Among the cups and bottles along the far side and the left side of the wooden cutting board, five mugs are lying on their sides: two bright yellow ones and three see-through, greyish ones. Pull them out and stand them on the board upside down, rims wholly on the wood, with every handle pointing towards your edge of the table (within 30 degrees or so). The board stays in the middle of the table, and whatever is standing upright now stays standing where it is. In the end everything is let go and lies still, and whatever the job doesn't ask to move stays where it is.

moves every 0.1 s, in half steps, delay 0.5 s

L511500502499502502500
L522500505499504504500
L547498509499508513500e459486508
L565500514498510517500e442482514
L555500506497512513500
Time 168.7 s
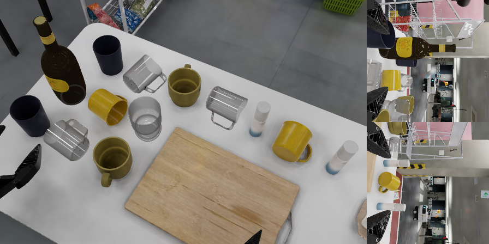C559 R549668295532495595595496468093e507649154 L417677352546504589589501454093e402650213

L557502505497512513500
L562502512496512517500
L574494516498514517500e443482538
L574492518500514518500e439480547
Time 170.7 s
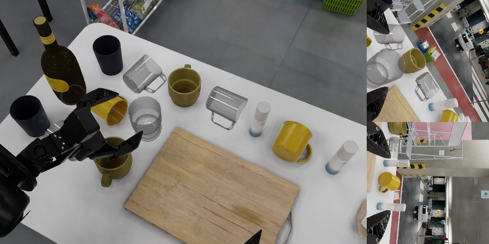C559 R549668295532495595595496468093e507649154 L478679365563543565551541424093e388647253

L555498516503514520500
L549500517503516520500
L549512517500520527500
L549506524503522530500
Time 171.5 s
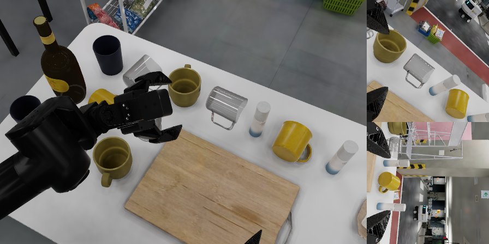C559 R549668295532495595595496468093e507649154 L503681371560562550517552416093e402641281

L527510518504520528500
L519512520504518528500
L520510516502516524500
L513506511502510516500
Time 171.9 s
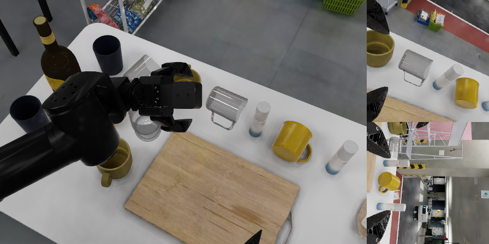C559 R549668295532495595595496468093e507649154 L509683375552574543492554416093e411634293

L511504510501508512500
L508508508501510514500
L511504512501510514500
L508504508500508510500
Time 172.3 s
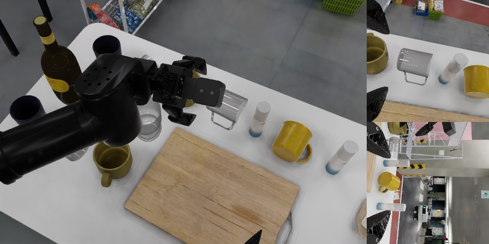C559 R549668295532495595595496468093e507649154 L514686378543582537471552419093e419628300

L508504508502506510500
L506506509501508512500
L507502503500506508500
L501498504
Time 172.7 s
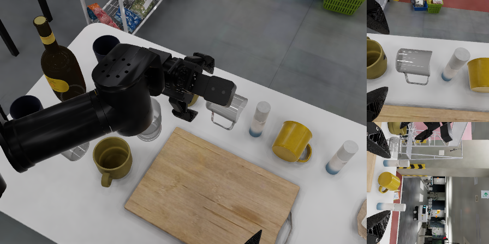C559 R549668295532495595595496468093e507649154 L516687380538586535462549422093e425624303

hold
hold
hold
L503512503
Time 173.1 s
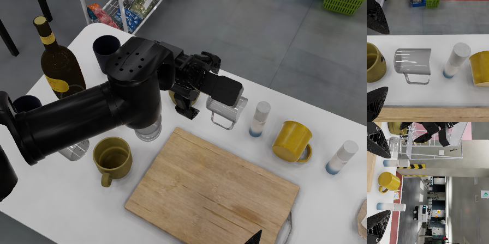C559 R549668295532495595595496468093e507649154 L517687381534588534455547424093e429622304

L508522506
Re540504488 L515540511
Re556506485 L520554516
R504498509500494498500 L519558518
R514500517502492500500 L516554517
R538504530501484498500e604518515 L514542515
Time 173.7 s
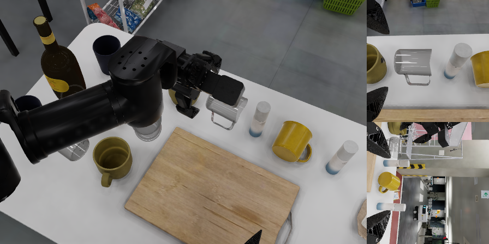C559 R549668295532495595595496468093e508649154 L517690382533588534455547424093e432622304

R551508543501478494500e635518524 L511534512
R541504534500484492500 L508518508
R539502536502484489500 L503508503498500500460
R545506545501478487500 L502504501498500500460
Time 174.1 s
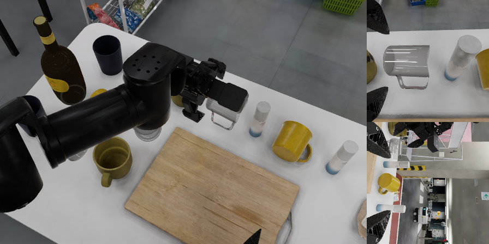C559 R550668297529494596596496471093e517650154 L521700386534588534455547424093e441622303

R553504541499484488500e590500541 L501502504500500500460
R544500539501490479500e578496541 L502498501500500500460
R532500540501488471500 L502498500500500500460
R523500536500492465500 L502490500500500500460
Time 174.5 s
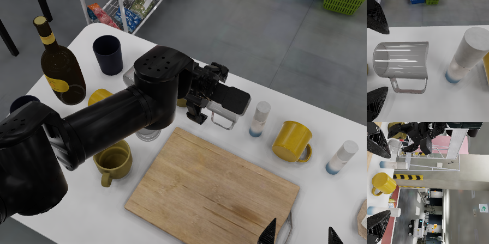C559 R556669304514492599599493486093e533653159 L523705387533588534454546424089e449620301

R517494529501498461500 L501482498500500500460
R503494522503504460500 L498462500
R502492518503506462500 L497448503500500498490
R499492515504506466500 L502430508496498493490
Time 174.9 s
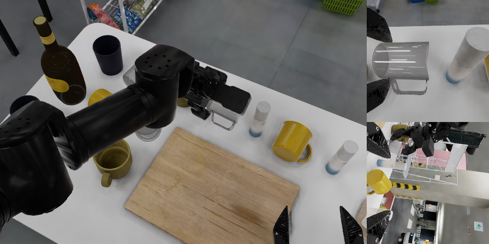C559 R562669312500490599598480497093e544654167 L523705388533588534455546424065e450620301

R503492512505506468500 L505424511494496491490
R502494510502506475500 L505430513496494493490
R502492508502506475500 L512432509494492491490
R500488508504506472500 L519430504489490488490e504468516
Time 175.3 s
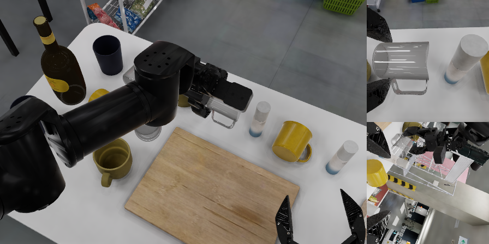C559 R562668317497489599588453498093e549654173 L523699387533589533454545423065e447619303

R502488508505506476500 L522432507489490488490e507466513
R499488506504508474500 L531440499494490491490
R497488507504510472500 L543450484492488492490
R495486503503508477500 L550456476492492492490
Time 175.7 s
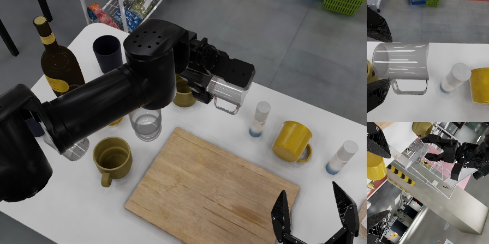C559 R560668320497488599577436495093e550654175 L523686388535589530460543419065e443616306

R496490501503506477500 L555460473494492493490
R496490501504506474500 L556470468495490495490
R495488503504508474500 L567472462497492495490
R493486504505508476500 L565472460497490495490
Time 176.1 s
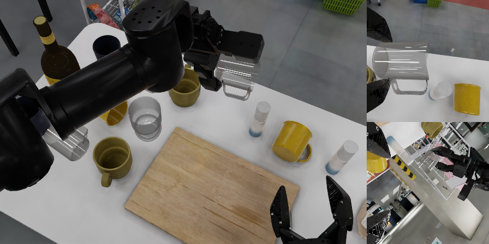C559 R558666322499487599563423490093e549654175 L529675387539588527470540413065e446612307

R491484504505506476500 L560476459497488495490
R490488502504506474500 L562476457496488493490
R491486504504508472500 L561478453496484493490
R489486505503510470500 L558478451494482493490e546482479
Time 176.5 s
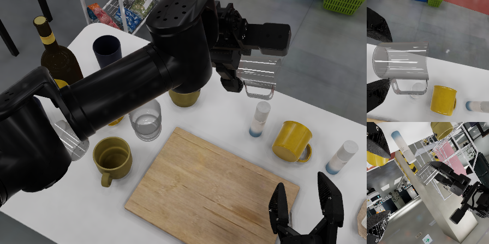C559 R556666324502487599548413488093e548655176 L540669381541588526477537410065e454610305

R490484502505506476500 L550482458495486495490e538480485
R491484504504508474500 L532482462497480495490
R498486509503516469500 L525484457494472493490
R493482512502518467500 L522484452494470491490
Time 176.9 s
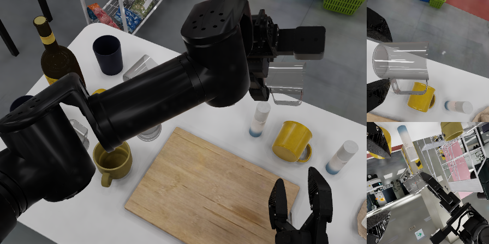C559 R554665325504486599531406486093e546655176 L551665373541587528488536407065e462608301

R493484512500518467500e498502519 L506476464498466492490
R494484512499518467500e504500524 L498484466496468491490
R491484512499518467500 L498488466496472491490
R491486512497518468500 L497492468494474491490
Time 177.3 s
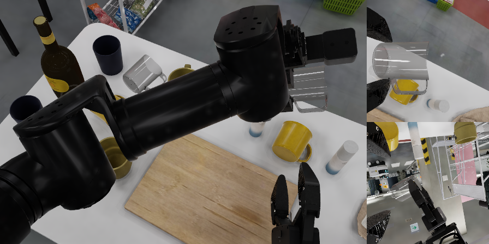C559 R553663327511485598509402484093e544656178 L559664363541587529505530405065e468604299

R490488511495518468500 L493496471494474491490
R492488510495518468500e506498536 L492496475496476491490
R492490508495516470500e515496538 L494502475494480491490
R487488507498508476500 L498502482494486493490
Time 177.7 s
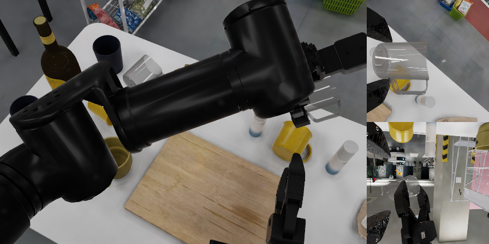C559 R554661330523484596484402488093e540657183 L559660356537585538529528408065e469601299

R491492504498506482500 L497500488497488495490
R495494503498508482500 L495498489497488497490
R495492505497508480500e517494529 L497500486497488495490
R495494503498504484500e528494524 L496500493499492496490
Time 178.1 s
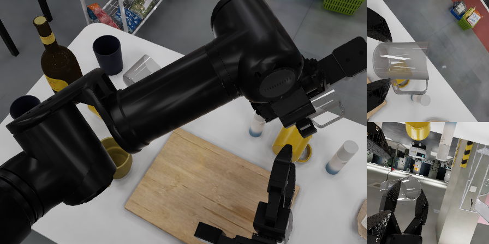C559 R554659333535485592464407498093e536658189 L558660350535584541545523414065e467604299

R493490506500502482500 L498502490497492497490
R497494503498506482500 L497500488497490497490e490508502
R498498500499502488500 L499500494497492497490
R498498499501498494500e522496505 L494504501
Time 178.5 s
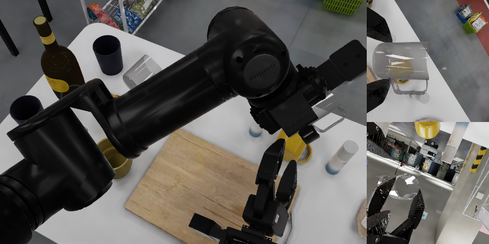C559 R553659334542484589455411505093e535658195 L557659348534584543553521418065e466608299

R501498498501496494500e525496502
R500496498503496493500
R500498498503496493500
R501498498503496495500
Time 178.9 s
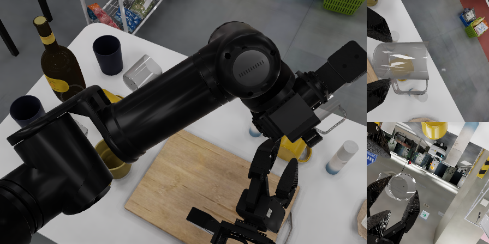C559 R552658335544483588449415509093e535657199 L557660346534584543558518420065e465610298

hold
hold
hold
hold
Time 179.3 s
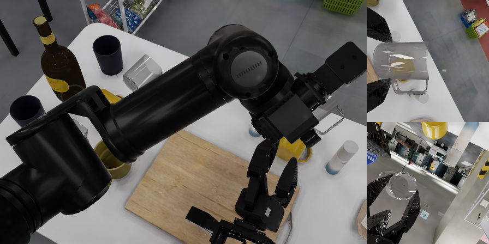C559 R552657335544482588448415509093e537657200 L556660346533584543558518420065e465610298

hold
hold
hold
R504498509
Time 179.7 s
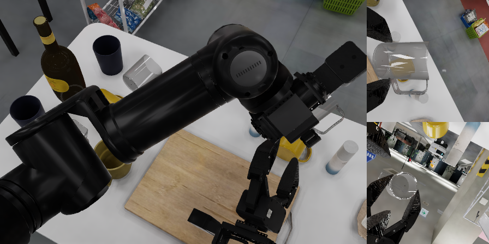C559 R552657335543481588447416508093e538656199 L556660346533584543558518421065e465610299

R508496519
R517492537
R524488552e520484551 Le489484515
R527484555e523480556 Le486480518
R521482553 L494500512505500503490
R516488541 L500502500
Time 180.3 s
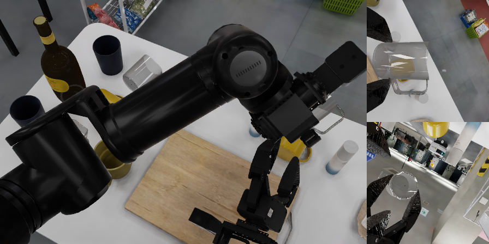C559 R553657336543481588447416507093e539656202 L556660346534584543558518421065e465610299

R515492536 L503502493
R511496522500500500460 Le488478517
R505498511498500500460e517488519 Le486472520
R499500506498500500460e520488516 L492500510
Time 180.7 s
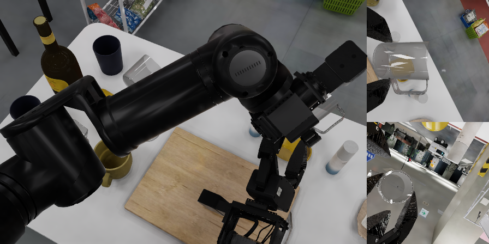C559 R558655346543481588447416507093e541653209 L556660347533583544558519421065e463608301

R497498505500500498460
R502504501500500498460
R502504501498500500460
R504504501498502500460 L501500496500502500528
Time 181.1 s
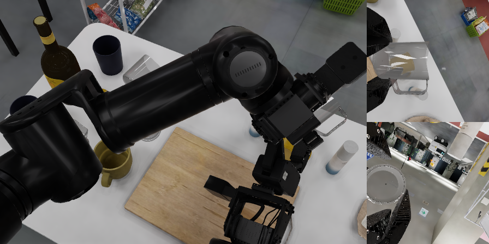C559 R560654350543481588447415508073e542651214 L556660346534583543558518421065e462607302

R504504501 L501500496500502500528
R504504501 L501500496498500500525e492480510
Re514492507 L499498502500498500514e493478512
Re516492508 L491492506
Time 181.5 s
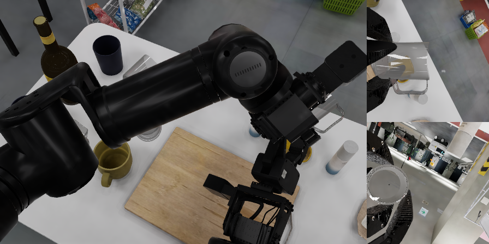C559 R560653351542480589446416507066e543650216 L556660347534583544558518421065e461605303

R496496501 L492490494
R503512493501502504490 L492472483
R506524488501504506490 L485460479
R506542480503508514490 L473454488
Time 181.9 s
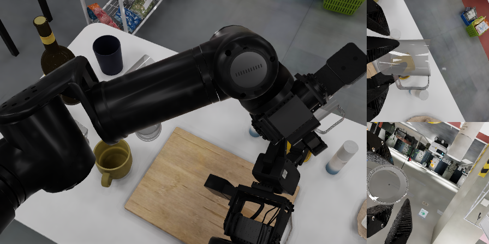C559 R561654351544482588447415509066e544650216 L556659346534583544558518421092e461604304

R506554472505510521490 L463456498e459472526
R496556472504508528490e473506500 L450468522e448466531
R490550476503506530490e482504500 L442478542
R483530488503502522490 L451492534
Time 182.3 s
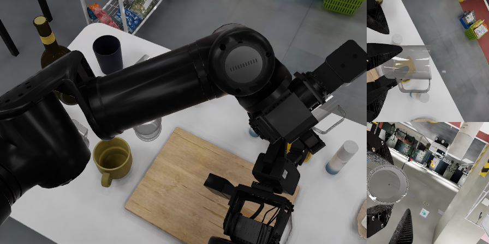C559 R561655350544481588448415508066e543650217 L554654344533583544558519421093e458602305

R477522491503502522490 L454494531
R477524491502502526490 L448496533
R471522490502500526490 L440496541
R468520493502498526490e506500499 L438498533
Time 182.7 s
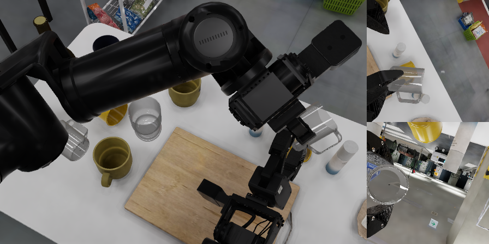C559 R561666345552487584465407508066e537652215 L545648348534583544558519420093e450600309

R466522494500498527490e510498500 L437500527
R460512497501496522490 L436502525e439482512
R462516495500496525490 L433502520e434480509
R461522493498496527490 L428502517
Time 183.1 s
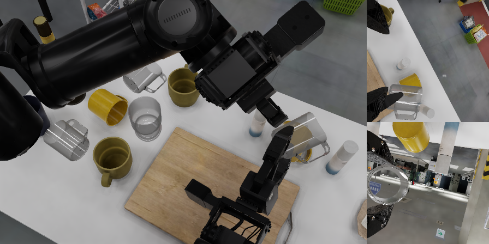C559 R557670344554494584481402506066e534653214 L534647355534583545558519421093e441598312

R464520494498498527490 L429504514
R464520494498500527490e505498505 L431506512
R462520495498500527490e508496508 L431504512
R461510499499496523490 L430506510
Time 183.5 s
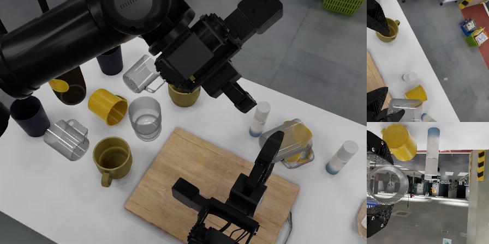C559 R550673342553503585499400505066e533653213 L522646361534583545558519421093e430598314

R463514498498498525490 L430504510e435478493
R462520497496500528490 L430504510e434474491
R460518497496500528490 L431504512
R462514497496500528490 L432508508
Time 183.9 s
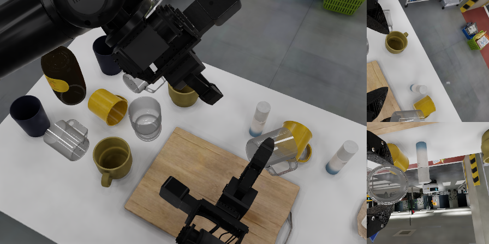C559 R544677341551514585519402505066e531654211 L507647365533583545558520421093e417596313

R457512500497500530490 L432508506
R463510498497500523490 L442506505
R459512499496500526490 L453504503
R452520497494500534490 L457506500e459478483
